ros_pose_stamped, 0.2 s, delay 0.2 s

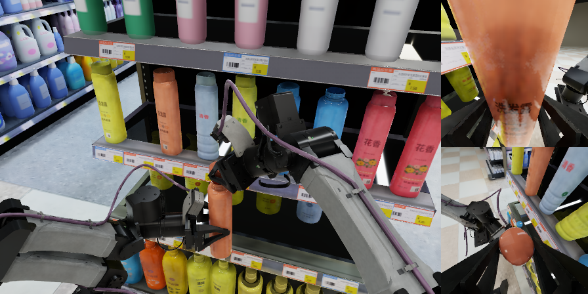R 173 0 368, 30 76 -58, 93 -35 2, 48. L 179 0 206, 40 -92 -3, -92 -40 1, 59. Camera -325 -160 765, 80 26 -55, 31 -95 0
right_pose: {position: {x: 0.1732, y: 0.0003, z: 0.3678}, orientation: {x: -0.729, y: -0.509, z: -0.382, w: 0.252}}
right_gripper: {position: 0.0481}
left_pose: {position: {x: 0.1790, y: 0.0002, z: 0.2057}, orientation: {x: 0.602, y: -0.390, z: 0.579, w: 0.386}}
left_gripper: {position: 0.0588}

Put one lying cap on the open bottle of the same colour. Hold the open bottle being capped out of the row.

right_pose: {position: {x: 0.1743, y: 0.0004, z: 0.3648}, orientation: {x: -0.732, y: -0.506, z: -0.382, w: 0.250}}
right_gripper: {position: 0.0046}
left_pose: {position: {x: 0.1807, y: 0.0010, z: 0.2070}, orientation: {x: 0.602, y: -0.389, z: 0.582, w: 0.383}}
left_gripper: {position: 0.0185}
